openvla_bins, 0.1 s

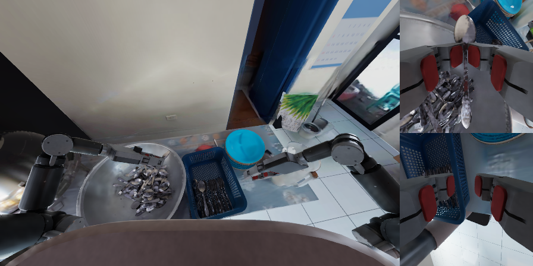R 267 236 734, -49 50 72, 87 29 39, 44. L -207 154 745, 63 30 72, 70 18 -69, 12. Base. Head 0 50. Camera 881, 0 -63 -77

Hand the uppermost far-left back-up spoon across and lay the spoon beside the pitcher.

127 128 128 128 127 129 102 131 127 128 127 128 126 27 128 128 128 128 128
